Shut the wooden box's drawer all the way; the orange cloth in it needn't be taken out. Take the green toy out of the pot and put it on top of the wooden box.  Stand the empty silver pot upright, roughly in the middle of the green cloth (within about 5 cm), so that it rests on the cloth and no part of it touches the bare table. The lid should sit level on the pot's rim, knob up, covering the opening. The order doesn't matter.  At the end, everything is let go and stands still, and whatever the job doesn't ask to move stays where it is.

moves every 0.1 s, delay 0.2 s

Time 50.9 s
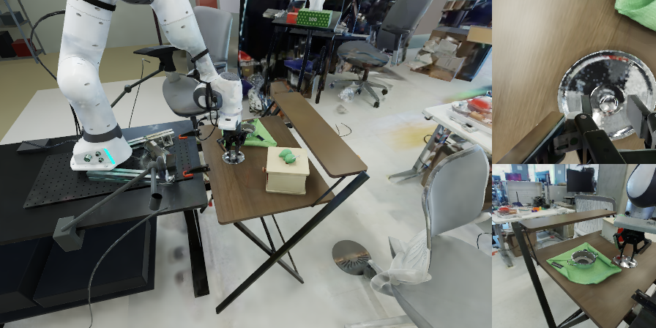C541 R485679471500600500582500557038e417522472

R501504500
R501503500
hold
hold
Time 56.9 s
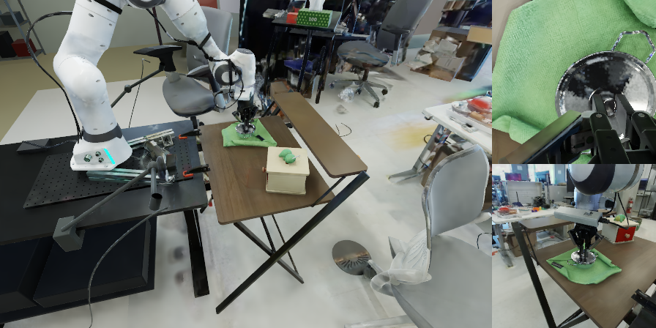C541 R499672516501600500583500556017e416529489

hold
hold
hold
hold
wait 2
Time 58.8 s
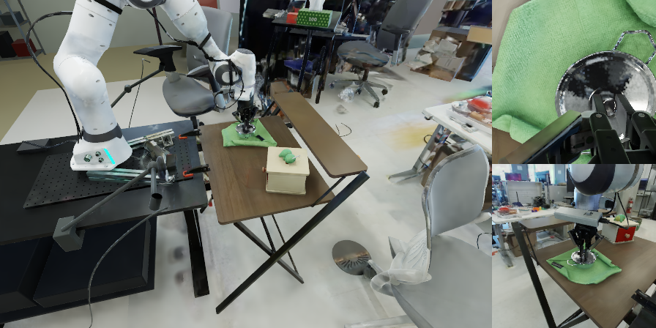C541 R498672516500600499582500557019e416529488

R500493501500500500540
R499488501500500500540
R499467500500500500540
R499448500500500500532
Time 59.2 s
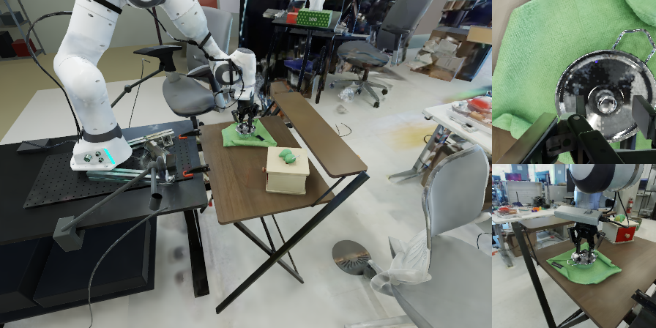C541 R499671516500600500583500556052e415528488

R499433498500500500523
R498425498499500499514
R496445498499500499505
R494470498
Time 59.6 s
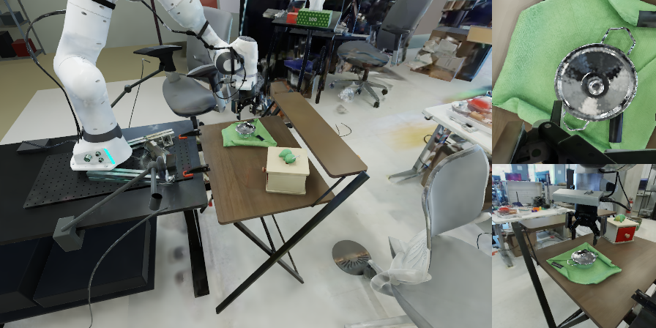C541 R500658516499600501582500557086e411522484

R493493498
R494505497
R496508498
R499506499
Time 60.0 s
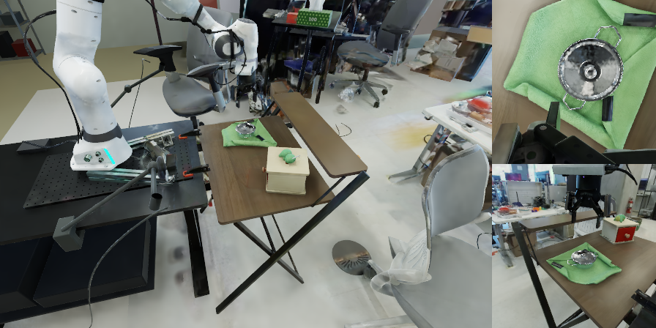C541 R499645516499600502582500557089e405516480

R501504500
R503503501
R504502501
R505502500
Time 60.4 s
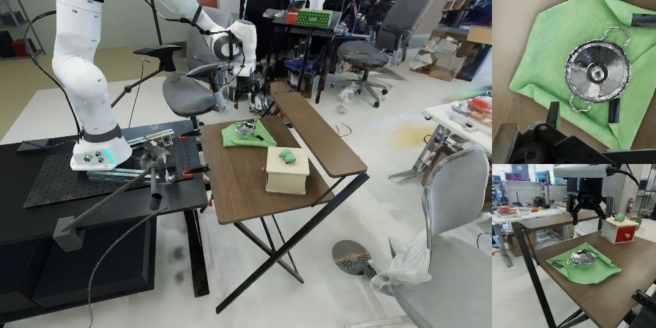C541 R497646516499600500582501557089e405516480

R504502500
R503502500
R502501501
hold
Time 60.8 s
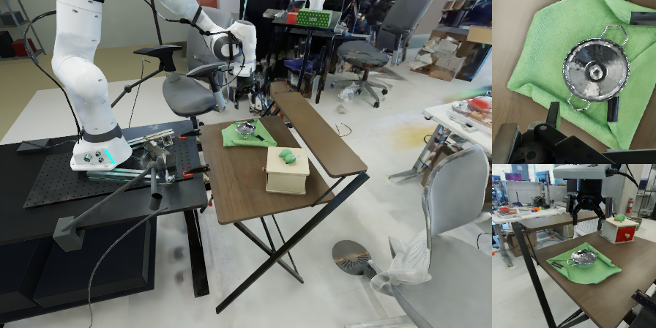C541 R498647516500600500582500557089e405517481

hold
hold
hold
hold
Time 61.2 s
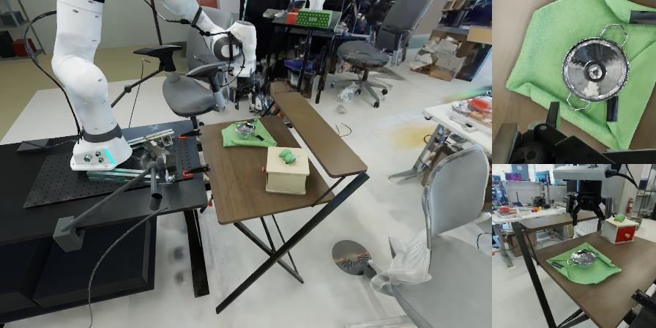C541 R498647516500600500582500557089e405517481

hold
hold
hold
hold
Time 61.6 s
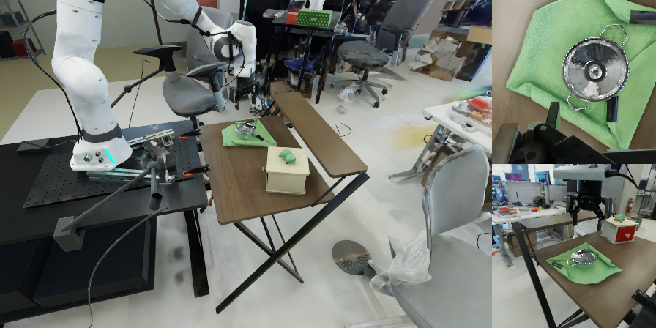C541 R498647516500600500582500557089e405517481

hold
hold
hold
hold
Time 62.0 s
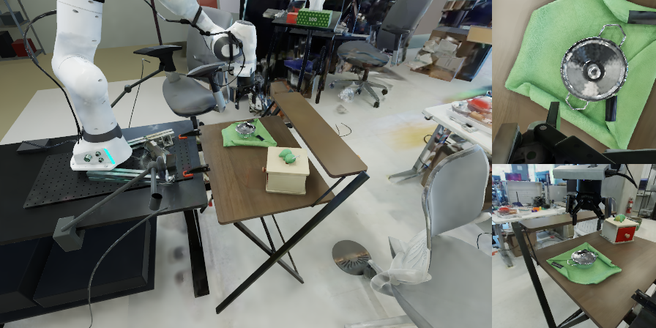C541 R499647516500600500582500557089e405517481

done
